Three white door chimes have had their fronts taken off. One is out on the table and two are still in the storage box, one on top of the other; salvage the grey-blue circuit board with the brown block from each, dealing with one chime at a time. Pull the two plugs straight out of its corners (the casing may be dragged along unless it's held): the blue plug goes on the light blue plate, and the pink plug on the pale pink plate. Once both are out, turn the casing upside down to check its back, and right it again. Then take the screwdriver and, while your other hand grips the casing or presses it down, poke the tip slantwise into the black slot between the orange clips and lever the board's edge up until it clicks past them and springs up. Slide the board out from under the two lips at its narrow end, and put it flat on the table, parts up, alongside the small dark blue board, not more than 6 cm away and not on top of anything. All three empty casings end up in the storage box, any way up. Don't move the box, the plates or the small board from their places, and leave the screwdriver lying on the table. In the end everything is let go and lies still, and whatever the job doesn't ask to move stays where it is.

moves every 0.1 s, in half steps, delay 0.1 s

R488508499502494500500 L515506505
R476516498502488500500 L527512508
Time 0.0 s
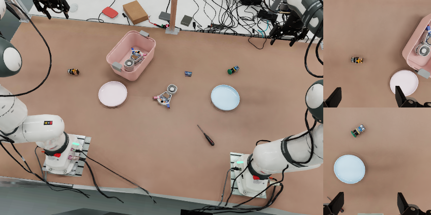C566 R652681410501599485599497488089e634613302 L375680451504600492600495498089e370615338

R444538499506472501500 L562528518498500500500
R415554496510458501500 L593542529
R383572491514442503500 L631560542496496502500
R364582481516432502500 L651572550496494504500
R355586472516426504500 L662578551496486504500
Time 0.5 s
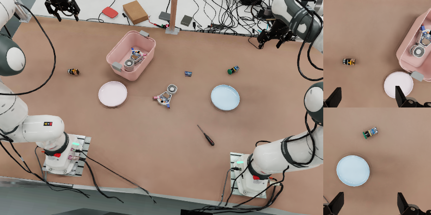C566 R639691413502599489600499509089e632613301 L389687453505599490600495498089e372616341

R354588468516424504500 L660578551496480504500
R358588467517424506500 L657578543498470504500
R361588471517424508500 L652576536498462504500
R359588475515424513500 L651578524499452506500
R357588477513426515500 L652578512498446504500
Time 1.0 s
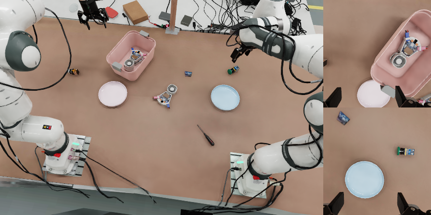C566 R612708411502600498586499551089e629612297 L417702457505599487599496511089e379622351

R355586480511426515500 L652576498500438504500
R354590486511426515500 L653576486500434504500
R351596492509426515500 L651572466500430502500
R349600496508426517500 L648572446498426500500
R349602500506426518500 L639566421498424498500
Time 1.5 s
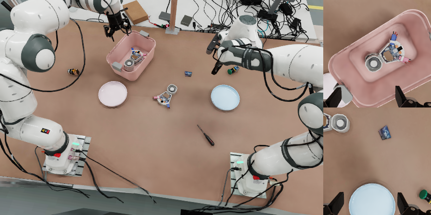C566 R582727407491600505548500588089e624613301 L450719454507599489586499552089e389628357

R350602502504424518500 L633562403498424498500
R348600504502424518500 L622558386498424496500
R342596509502426518500 L613554373498426496500
R337594515500426518500 L595554360498428498500
R335596516498426520500 L581554354500430498500
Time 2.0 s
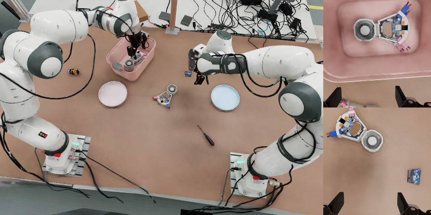C566 R555747404481598499501501600089e616620315 L477734437512599493553500585089e397628353

R345590519498432518500 L566562351500434498460
R357582520496440518500 L554570350500438498460
R387562521497454514500 L540580352500442498460
R416542520497466512500 L533586356500446498473
R449518517497478508500 L524580373502452498488
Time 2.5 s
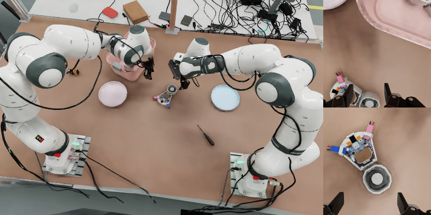C566 R530763403474596489462500593089e608633331 L493751410515599497515501599051e403626345

R473502515498486504500 L520572388502456500500
R485490511498492502500 L512552418502466500500
R491488507 L509538445502476500500
R492488505 L502520478504486500500
R492492503 L498510498504492502500
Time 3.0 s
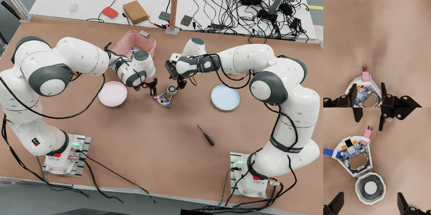C566 R526766405472595487457500590089e606638335 L497763390516599499494502600044e409626340

R494494503 L497504508504494502500
R496496504 L497502508
L500500504
R500504502
R502504502
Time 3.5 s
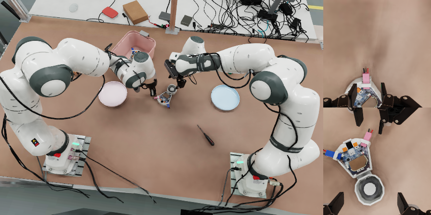C566 R525764405472595486455500590089e606638335 L497764390516599500491502600044e409626339

R500504500
hold
hold
hold
hold
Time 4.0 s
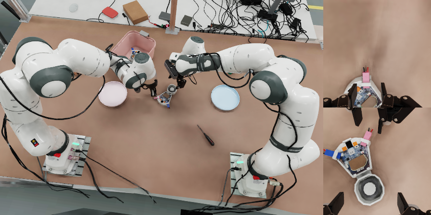C566 R525765405472595485455501589089e606639336 L497764390515599501490500599044e410626339

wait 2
R500504498 L498506496
R500510496 L497510492
R499520492 L497522488
R497532488 L497532486
R495544486 L499544486
R495552486 L499552488
R497556488 L501552494e533524505
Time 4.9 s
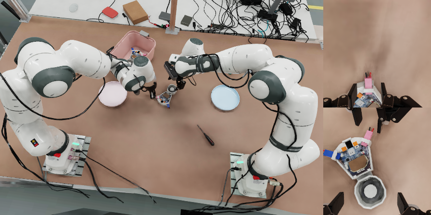C566 R525768404472595485455501589089e606640337 L496769388515599501490500599044e411628339

R499556490 L502548498e532524503
R499548494 L504536500
R500540496 L508524499
R500528498 L508512501
R500520498 L508504503
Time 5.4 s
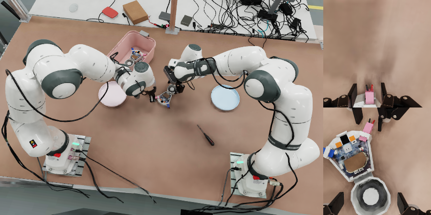C566 R525777403472595484455502590089e604644340 L495777387514599503490499599044e415631340

R498512500 L510500503
R498506500 L510498503
R498504500 L510498503
R498504500 L510498503
R498504500 L508500503
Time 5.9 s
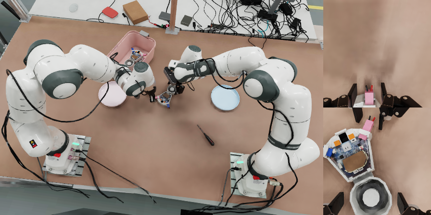C566 R525779403472595484456502590089e604645340 L495777387515599502489500599044e416631340

R498504500 L506502501
R500504500 L502504500
R502504500
R506504499502500498460 L500502500498502500460
R508502499502502498460 L498500500500502500460
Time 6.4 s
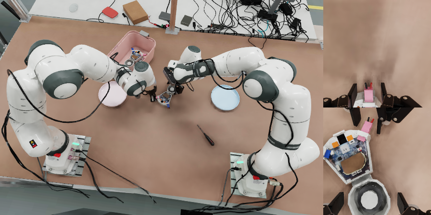C566 R524779403472595485455500589088e604645340 L496777387516599502490500599043e416632341

R506502497502502498460 L498498500500500500460e503498494
R504500498500502500460 L498498500500500500474
R504500496500500500460 L498498498500500500486
R504500496500500500460 L498498498500500500486
R504500496500500500460 L498498498500500500486
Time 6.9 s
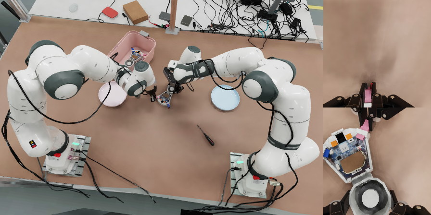C566 R524779403472595486455500589066e603645340 L497777387516599501490500599014e417632340

R504500496
R504500496
R504500496
R504500496
R504500496
R504500496
R504500496 L494498499
R504500496 L490498499
R504500496 L478498498
R504500496 L468498497
R504500496 L451498495
R504500496 L437498494
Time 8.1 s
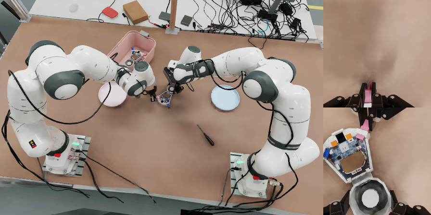C566 R524779403472595486455500589066e603645340 L497777387516599501490500600014e416632340

R504500496 L427498493
R506500495 L419498490
R508500495 L425498491
R508500495 L441496492
R508500495 L461494492
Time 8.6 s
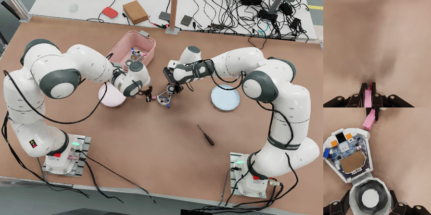C566 R524779403472595487455500589066e603645340 L489778387515599501490501600014e414630340

R508500495 L479488492
R508500495 L489484491
R508500495 L491482491
R508500495 L491482491
R508500495 L491484491
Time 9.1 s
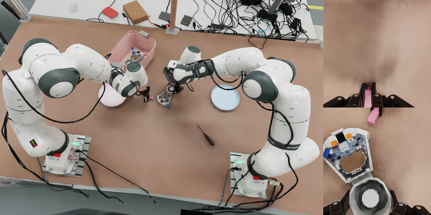C566 R524779403472595487455499590066e603645340 L486779387515599501490500599014e413629340

R508500495 L491488493
R508500495 L494494497
R508500495
R508500495 L502504502
R508500495 L504506502
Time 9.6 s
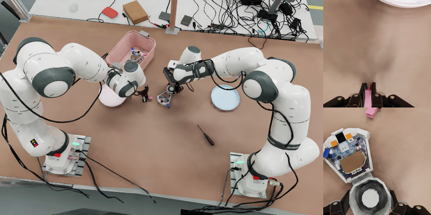C566 R524779403472595487455499590066e603645340 L484776386516599501490500599014e410627339

R508500495 L504506502
R508500495 L504506502
R508500495 L504506504
R508500495 L504506504
R508500495 L504506504
R508500495 L504506504
R508500495 L504506504
R508500495 L504506504
R508500495 L504506504
R508500495 L504504504
R508500495 L504504504
R508500495 L504502504
R508500495 L504500504
R508500495
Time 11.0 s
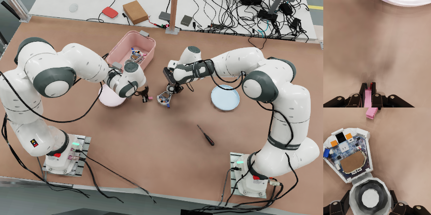C566 R524779403472595487455499590066e603645340 L485777386516599501490500599014e411627339

R508500495
R508500495
R508500495
R508500495
R508500495 L496490498500502502490
R508500495 L494480497500504502490
R508500495 L483462492500518502490
R508500495 L475446486500530502490
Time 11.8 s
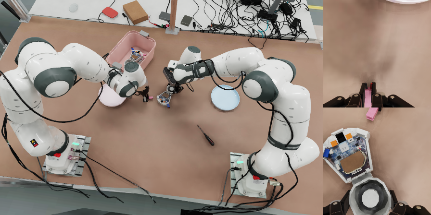C566 R524779403472595487455499590066e603645340 L485777386516599501491500600014e410627340

R508500495 L457434474498556502490
R508500495 L442428465498576502490
R505490493 L425436455498596502490
R503480494 L415446450500608502490
R485466489498502498490 L413460446500616500490
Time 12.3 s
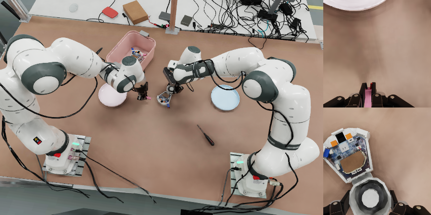C566 R524779403472595487455499590066e603645340 L481770384515599494535500594014e404623339

R466452485498504500490 L415468448500618500490
R427444477498508500490 L417474454500620500490
R393440470498510500490 L420476459500620502490
R376454467498512500490 L422478465502622502490
R371472472498512500490 L423480473504624504490
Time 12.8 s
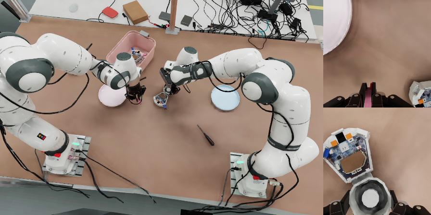C566 R516776399472595487457499590066e600644338 L470767378508598484591499541014e396620338

R398492488498510498490 L422482481504624504490
R426512505498508498490 L420482485504624504490
R454524520498508500490 L421484493504624504490
R470528527498506500490 L420484500506624503490
R479522530500506500490 L422482505506624503490
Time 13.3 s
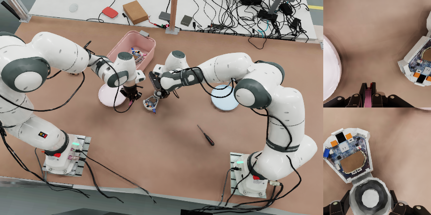C566 R503775392472595488459500591066e594646335 L462767376497598483595497469014e394619338

R477514528500506502490 L423482509507624505490
R474504525 L423482515507624505490
R472498521 L425482519507624505490
R474496521 L426482523507624505490
R474496519 L428484529506624503490
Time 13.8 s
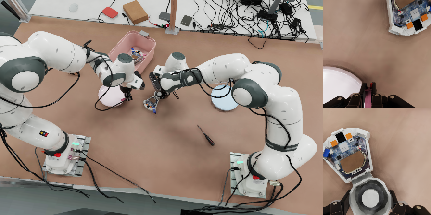C566 R503779394473595488460500592066e593649337 L452767381487599492534497406014e392618337

R474496519 L431486535506624501490
R474496519 L433488538506624501490
R474496519500504502520 L436492542508624501490
R476496518500504502520 L440496546508622501490
R479496514500502500520 L446504541508608501490
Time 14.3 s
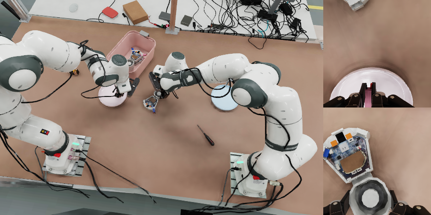C566 R502779395472595488461500592069e592649337 L444768390487599504455498411014e389617337

R487496507498502500514 L449512537506594501490
R494484501 L458522524506570501490
R502472496 L469532513504550502490
R510450483502486496500 L480540500502530502490
R517432470503474492500 L489544493500516500490
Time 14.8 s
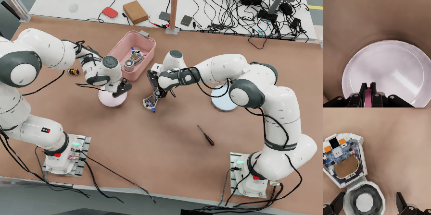C566 R499778397471595488462500592086e591651337 L437770398492599514417501444014e386617339

R529424443511450485500 L493540491498508500490
R537420420516428480500 L497532492
R534438396524404476500 L500522496
R531458379530390473500 L504512498
R514474372536382475500 L504506500
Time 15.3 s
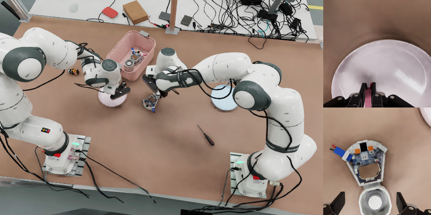C566 R499769389486598490431498572086e591645332 L436776397492599512413499450014e387620344

R500484375538378476500 L504504500
R488486391537386482460
R479484410535394489460
R486484437526418494460 L502504498
R498484456520438496475
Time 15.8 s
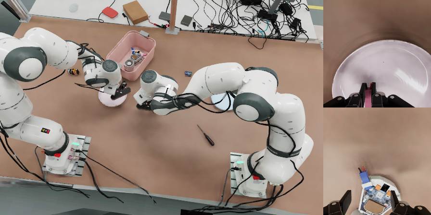C566 R491768369499600509400498509061e585640322 L436777397492599513414500450014e387620345

R514484477512460497491 L500502498500498500514
R525484490506476497500 L498500500500500500514
R531484493502486498500 L498500500500500500514
R531484493502490500500 L500500500500500500506
R531484493502492500500 L500500500
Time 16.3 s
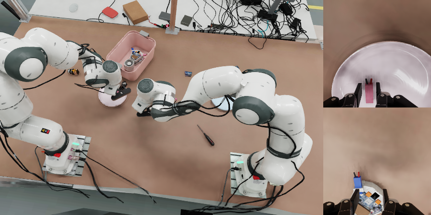C566 R488768366498599515400500491043e583640320 L436777397492599513414500449028e388620345

R533484493502492500500
R533488491502494498500
R531494487
R525502486
R515508487
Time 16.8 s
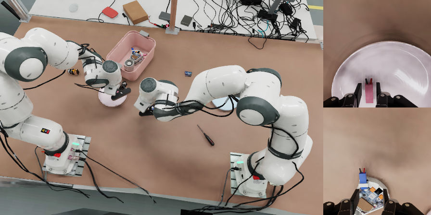C566 R490765366497599517401499488043e586637319 L436777397492599513414500449028e388620345

R505510491
R500510498
R494506503
R492504503 L500488500
R492504501 L500476500
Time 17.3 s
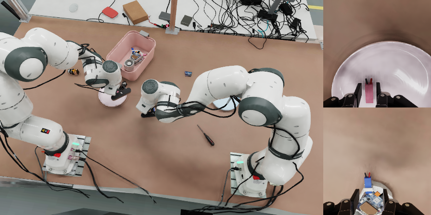C566 R493765365498599516401500487043e586635318 L436777397492599514414500449028e387620345

R492504501 L512448499498500498500
R492504501 L524424498494500497500
R492504501 L550400497487508495500
R492504501 L566388500481516494500
R492504501 L600402497473530490500
R492504501 L626422494465542489500
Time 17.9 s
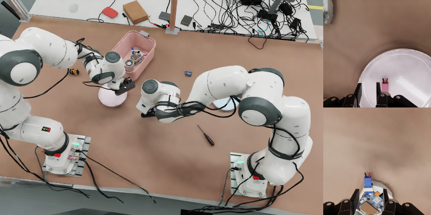C566 R493765365498599516401500487043e586635318 L447766397498600506413501451028e387618341

R492504501 L650454492457556488500
R494502501 L670480492449566487500
R496502498 L684512493441572488540e543630675
L694534492435574488540e570674690
L682550495437568490540
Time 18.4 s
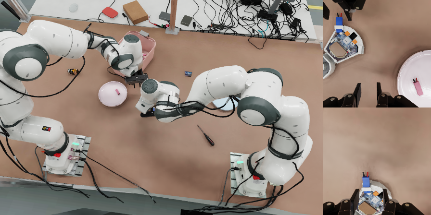C566 R492766365498599516401500487043e586636318 L473756396498599484401496486036e391626350

L665558501443562493540
L627552500457548496534
L595538501468536497522
L558514503480524496509
L530490503488516497500
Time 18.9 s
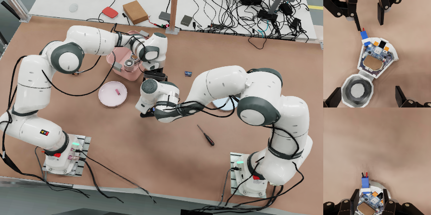C566 R491766365498599516401500487043e586636318 L497768395491591459401498517089e406655371

L513474505494512497500
L504468502496510496500
L502470500498510496500
L501474494498510496500
L501478492498508498500
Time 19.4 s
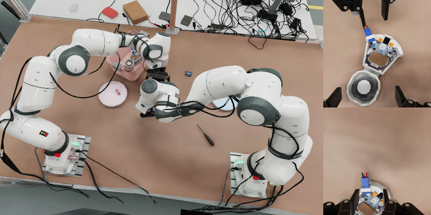C566 R491766365498599516401500487043e586636318 L500768397490590457402499520089e410660372

L501482490498506498500
L501486492
L500490496
L498494496
hold
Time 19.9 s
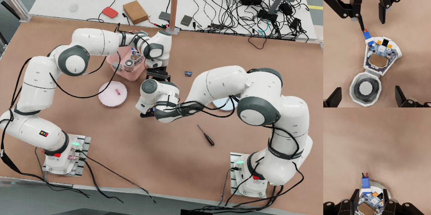C566 R491766365498599516401500487043e586636318 L500766396489589457403500523089e410660372

L498500496
L498502496
L498502496
L498502496
L498502498
L496504498
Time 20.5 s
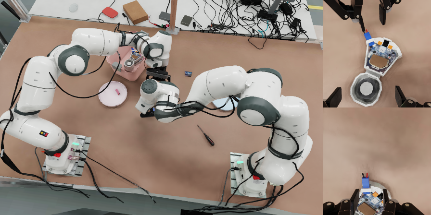C566 R492766365498599516401500487043e586636318 L500765396490589456403500523089e410660372

L496504498
L496502500
hold
hold
hold
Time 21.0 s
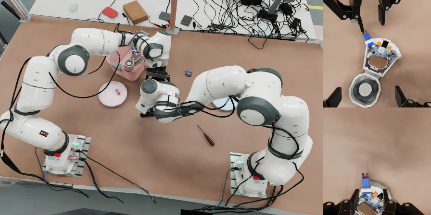C566 R492766365498599516401500487043e586636318 L500766396490589456403500523089e410660372

hold
R506500499500498500500 L506506497500498500500
R510502497500496500500 L508510495500496500500
R517508492500494500500 L512524495500494500500
R523514490500494500500 L516536495502490500500
R527526489500492500500 L518550494502490500500
R529534489500492502500 L519560492502490500500
R524542494500494504500 L519562492500490502500
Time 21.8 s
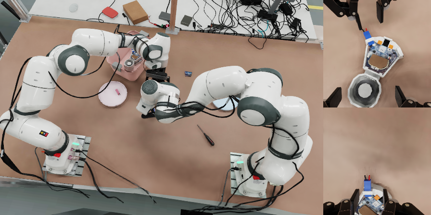C566 R493767364499599515401501484043e586636318 L500769395491589456402501522089e410660372

R518548498 L520560494500492502500
R512548503 L520552496500492502500
R507550505 L520542500500492502500
R501546506 L520530502502494502500
R498542504 L521522506502494502500
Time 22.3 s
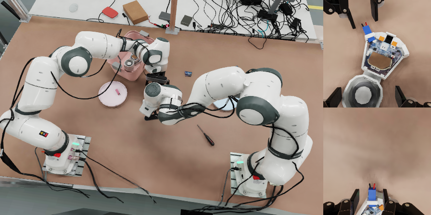C566 R496773363499599514402501483043e586637319 L499776394491589455402501520089e411663373

R496532504 L521516506502494502500
R496524504 L521516506502494502500
R494520505 L521516506502494502500
R495518507 L521516506502494502500
R495518507 L519514508
